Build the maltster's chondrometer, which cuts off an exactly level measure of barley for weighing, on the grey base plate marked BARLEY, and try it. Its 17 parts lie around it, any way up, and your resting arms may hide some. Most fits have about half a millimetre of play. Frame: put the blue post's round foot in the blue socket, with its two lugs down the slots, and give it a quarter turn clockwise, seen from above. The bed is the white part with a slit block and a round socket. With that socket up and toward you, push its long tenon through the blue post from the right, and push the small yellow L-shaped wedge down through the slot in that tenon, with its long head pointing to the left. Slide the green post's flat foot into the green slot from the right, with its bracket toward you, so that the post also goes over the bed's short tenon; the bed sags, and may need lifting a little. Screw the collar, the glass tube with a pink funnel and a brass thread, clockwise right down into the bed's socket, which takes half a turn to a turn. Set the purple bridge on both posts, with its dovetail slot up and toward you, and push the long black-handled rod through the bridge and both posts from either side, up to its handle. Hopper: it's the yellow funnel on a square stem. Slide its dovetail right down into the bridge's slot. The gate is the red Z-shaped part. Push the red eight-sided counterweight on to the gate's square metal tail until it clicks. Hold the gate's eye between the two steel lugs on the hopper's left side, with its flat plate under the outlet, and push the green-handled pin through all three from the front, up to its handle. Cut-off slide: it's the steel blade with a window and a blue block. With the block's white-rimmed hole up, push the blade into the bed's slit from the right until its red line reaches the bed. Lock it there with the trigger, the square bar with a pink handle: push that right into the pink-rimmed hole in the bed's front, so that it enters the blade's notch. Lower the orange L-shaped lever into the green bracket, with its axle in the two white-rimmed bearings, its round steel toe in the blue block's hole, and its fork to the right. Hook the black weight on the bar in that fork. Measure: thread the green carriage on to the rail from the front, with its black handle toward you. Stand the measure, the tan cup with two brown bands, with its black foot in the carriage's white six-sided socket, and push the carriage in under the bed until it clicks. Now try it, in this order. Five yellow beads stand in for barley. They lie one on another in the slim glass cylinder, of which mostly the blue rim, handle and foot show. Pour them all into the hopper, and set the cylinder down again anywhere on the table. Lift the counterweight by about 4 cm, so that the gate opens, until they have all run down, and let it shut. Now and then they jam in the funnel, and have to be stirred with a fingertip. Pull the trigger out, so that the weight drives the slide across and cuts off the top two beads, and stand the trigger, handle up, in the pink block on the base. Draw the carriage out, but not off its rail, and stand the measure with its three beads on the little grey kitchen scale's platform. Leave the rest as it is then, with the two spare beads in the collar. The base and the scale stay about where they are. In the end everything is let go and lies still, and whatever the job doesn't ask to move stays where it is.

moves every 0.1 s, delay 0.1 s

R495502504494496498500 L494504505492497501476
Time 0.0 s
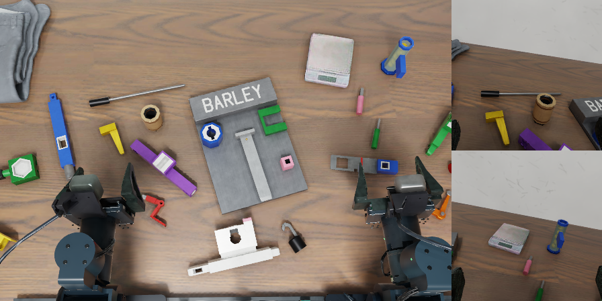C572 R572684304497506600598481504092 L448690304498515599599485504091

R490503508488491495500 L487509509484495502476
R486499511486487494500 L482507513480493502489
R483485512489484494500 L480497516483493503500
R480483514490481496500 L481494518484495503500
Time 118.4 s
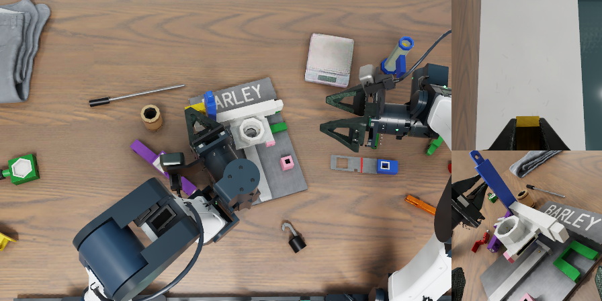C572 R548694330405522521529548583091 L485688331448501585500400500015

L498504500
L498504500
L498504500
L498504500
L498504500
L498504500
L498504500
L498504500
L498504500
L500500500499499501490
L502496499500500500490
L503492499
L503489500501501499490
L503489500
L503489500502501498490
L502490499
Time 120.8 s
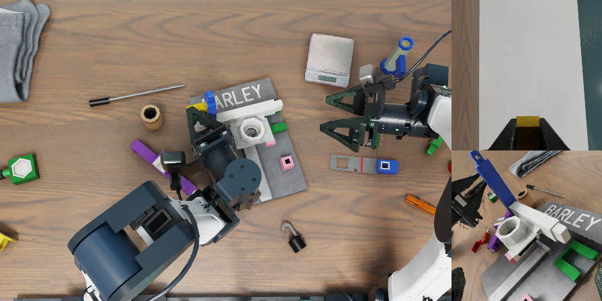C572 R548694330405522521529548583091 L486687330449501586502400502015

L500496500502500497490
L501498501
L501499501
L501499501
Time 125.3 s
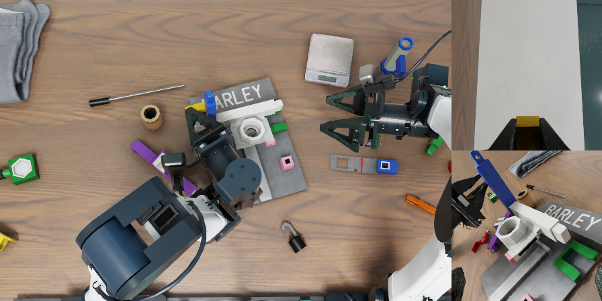C572 R548694330405522521529548583091 L485688331446500584499400500016

L500505499
L500505499
L500505499
L500505499
L500505499
L500505499
L500504499
L500504499
L500504499
L500503500
L500503500
L500503500
L500503500
L500503500
L500503500
L500503500
L500503500
L500503500
L500503499498501502490
L500503497498501502490
L499502497498501503490
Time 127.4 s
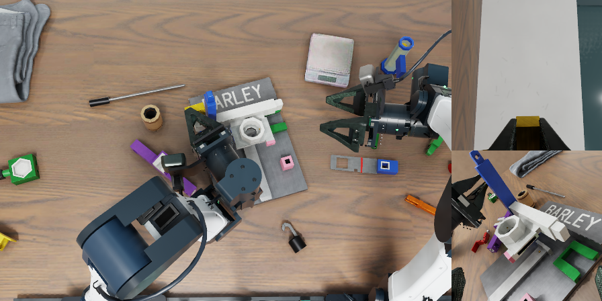C572 R548694330405522521529548583091 L485688330445500584499400500016

L499501496497502504490
L500501496497502504490
L499500496497502503490
L499499497498502503490
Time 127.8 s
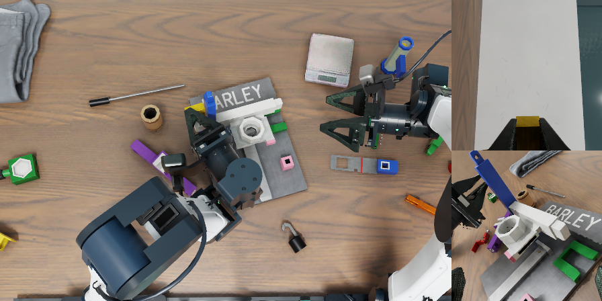C572 R548694330405522521529548583091 L485688330445501584500400501016

L500499497
L499500497499501501490
L499500498
L499500499
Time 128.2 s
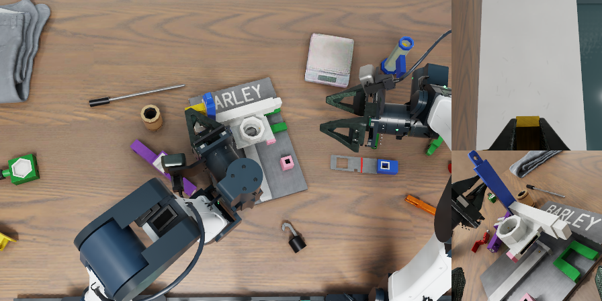C572 R548694330405522521529548583091 L485688330445501584500400501015

L498500500
L499500501
L499501501
L499502501
L499503501
L499503501
L499503501
L499503501
L499503501
L499503501
L499503501
L499503501
L499503501
L499503501
L499503501
L499503501
L499503501
L499503501
L500500500500501501490
L502496499
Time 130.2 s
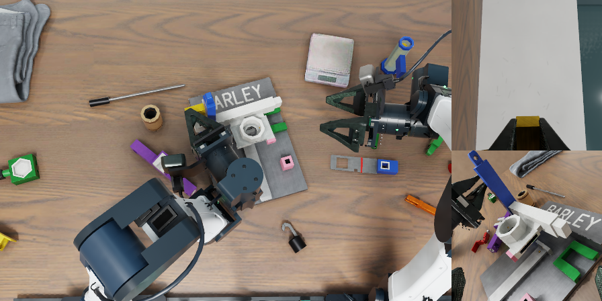C572 R548694330405522521529548583091 L485688330445500584499400500015

L502493499499500501490
L503490499
L503489499
L502490498502500497490
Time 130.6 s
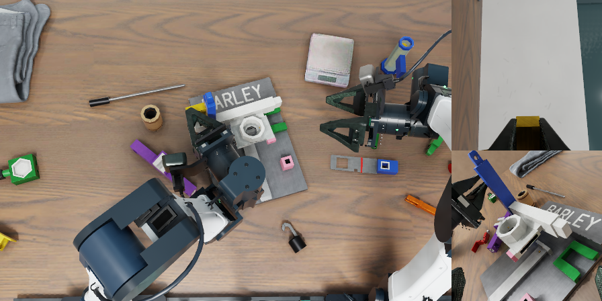C572 R548694330405522521529548583091 L485688330445501583502400502015

L501490498503500497490
L501490498503501497490
L501492498
L500492499
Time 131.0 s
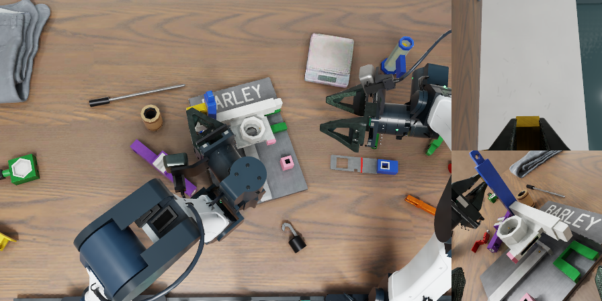C572 R548694330405522521529548583091 L486688330445501583502400502015

L500492499502500497490
L500492500502500497490
L499492500502500497490
L499493500502500497490
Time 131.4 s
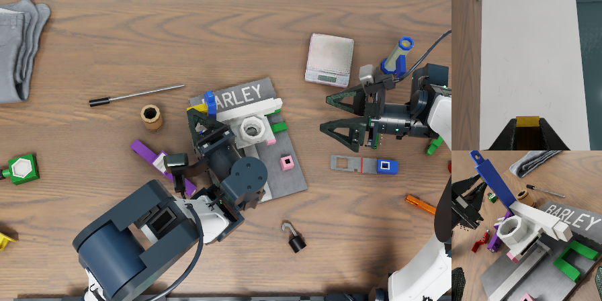C572 R548694330405522521529548583091 L486687330445501584502400502015

L500494500502500498490
L500496500
hold
hold
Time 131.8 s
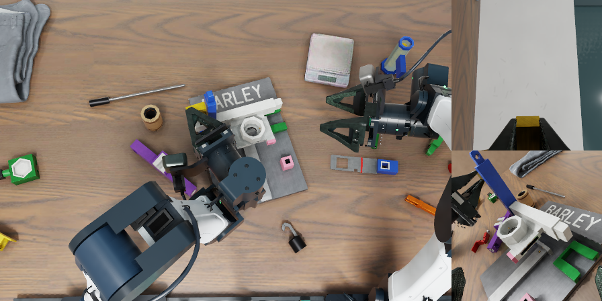C572 R548694330405522521529548583091 L486686330445501583500400501015

hold
L499502502500499501490
L498505504499497501490
L498507504498497503490
L499509504499497502490
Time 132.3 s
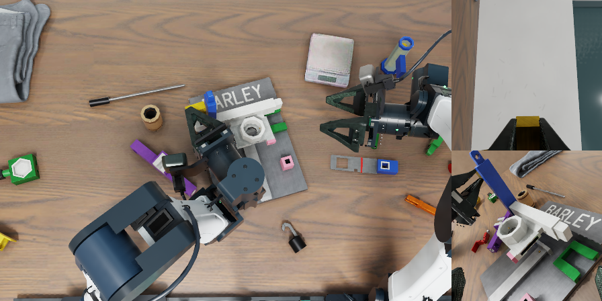C572 R548694330405522521529548583091 L485686329444500583499400500015

L499510504499497502490
L499511504497498503490
L500508504498498502490
L500504504
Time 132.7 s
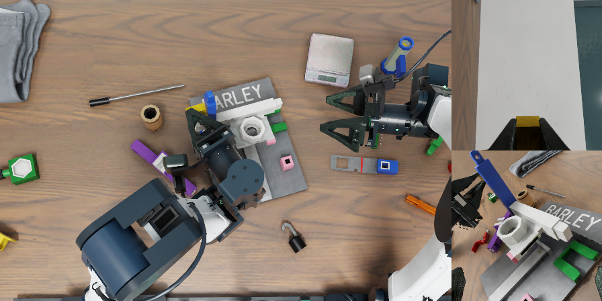C572 R548694330405522521529548583091 L485688330444500583502400502015

L499502504
L499503504
L499503504
L500504503
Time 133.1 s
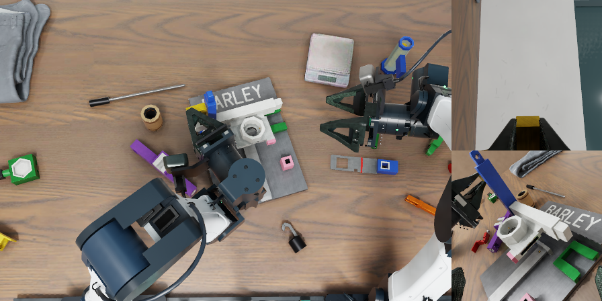C572 R548694330405522521529548583091 L486687330444500583501400501016

L499503502
L499502501
hold
hold
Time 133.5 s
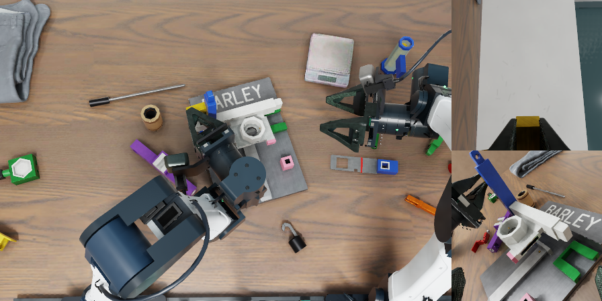C572 R548694330405522521529548583091 L485688330443500582501400501016

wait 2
L500499500
L501498499
L501497498
L501497497
L501497497
L501497497
L500498498
L500499498
L500500498
L500501498
L500503499
L500505499
L500506499499500502490
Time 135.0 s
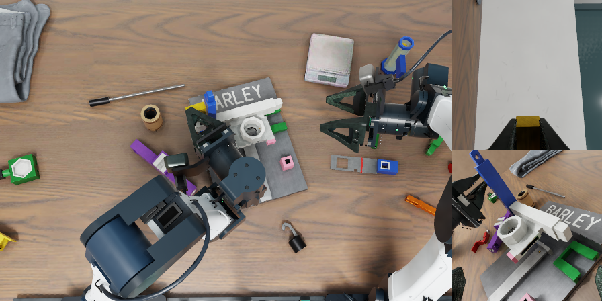C572 R548694330405522521529548583091 L485688330442500582500400500016

L499507499498500502490
L500507499497501504490
L500505499498501503490
L500506499497501504490
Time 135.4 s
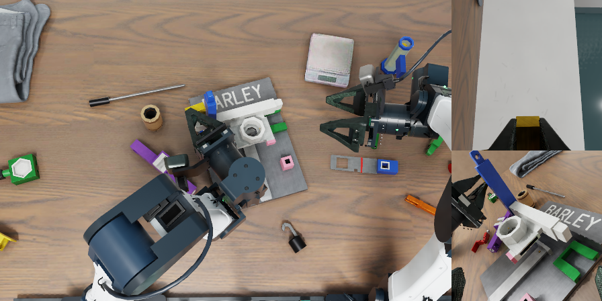C572 R548694330405522521529548583091 L485688330441500581498400499016

L500506499497501504490
L500506499497502504490
L500506499497502504490
L500506499497501504490
L500506499497501503490
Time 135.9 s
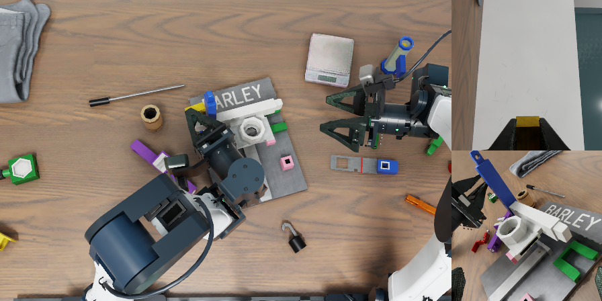C572 R548694330405522521529548583091 L485688330441500581499400499016

L500506499497501503490
L500505499
L501504499
L501504499
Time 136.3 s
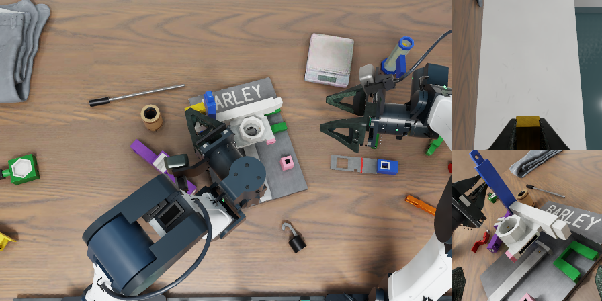C572 R548694330405522521529548583091 L485688330441500581499400500016

L501504499
L501504499
L501504499
L501504499
L501504499
L501504499
L501504499
L501501499
L501498499499502501490
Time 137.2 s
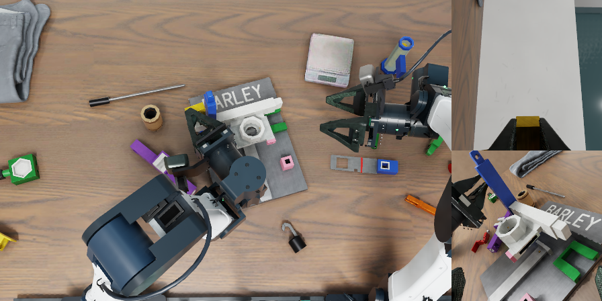C572 R548694330405522521529548583091 L485688330441500581499400500016

L501495499
L501492499
L500491498
L500490497
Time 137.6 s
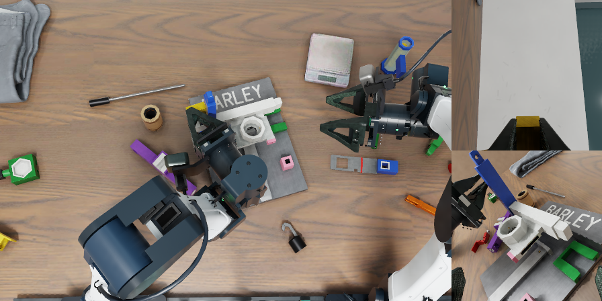C572 R548694330405522521529548583091 L485688331443501582502400503016

L499491497
L499492497
L499493497502499498490
L498494497502499498490
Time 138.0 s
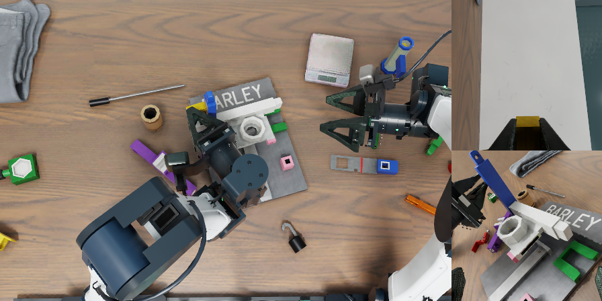C572 R548694330405522521529548583091 L485688331443501582503400503015

L498495497
L498498497
L498500497
L498501497
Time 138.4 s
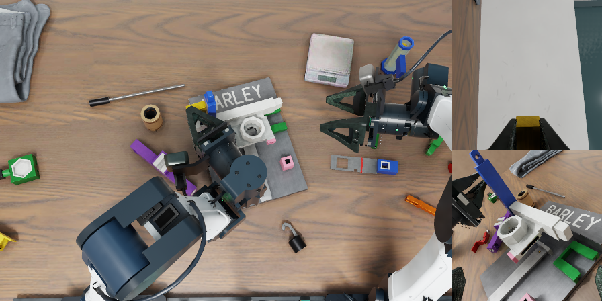C572 R548694330405522521529548583091 L485687330443500582502400502015

L498502497
L499501497
L499500497
L498499497
